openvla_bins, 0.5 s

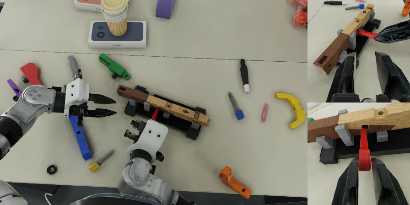R -9 63 668, 18 -57 80, 91 42 9, 12. L -102 11 635, 94 9 32, 5 91 -41, 22. Camera 683, 0 -41 -91

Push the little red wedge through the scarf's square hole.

131 121 131 128 128 128 2 128 128 128 128 128 128 71
